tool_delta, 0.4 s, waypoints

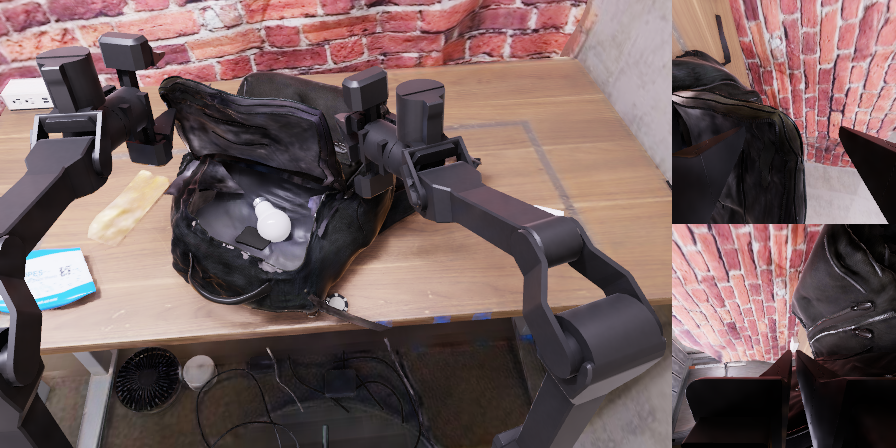R -2 475 616, -57 20 80, 11 98 -17, 3. L -267 431 652, 25 21 95, 3 -98 21, 86. Camera 739, -2 76 65, 100 2 0

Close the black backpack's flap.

R501500473500499500516 L500500500500500500500
